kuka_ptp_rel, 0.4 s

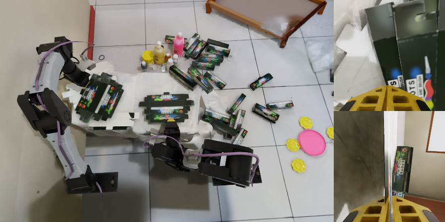R joints 72 113 34 37 67 -51, 247 -40 32, 97 0 -26, 26 1 97, 2. L joints 7 134 119 -77 3 38, 447 360 52, -3 -4 -100, -52 -86 5, 0. Camera 33 -8 846, 31 -2 -95, -5 -100 0

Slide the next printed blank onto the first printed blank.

R: PTP_REL {A1 -2.07, A2 -4.24, A3 4.39, A4 -19.33, A5 -6.92, A6 8.50}
R: GRIP(19.4)
L: PTP_REL {A1 -0.78, A2 -2.07, A3 -6.30, A4 4.04, A5 -0.01, A6 -0.88}
